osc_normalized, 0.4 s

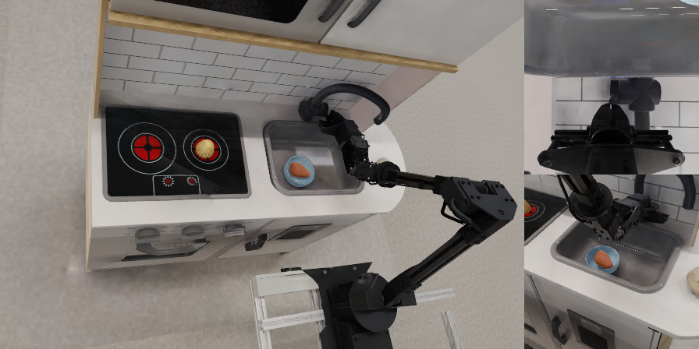R 398 -20 50, 94 -5 -32, 6 100 0, 3. Camera 2 501 700, 33 -42 -84, -16 -91 39

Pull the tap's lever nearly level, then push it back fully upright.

[-0.173, -0.003, -0.087, 0.011, 0.225, -0.009, 0.93]
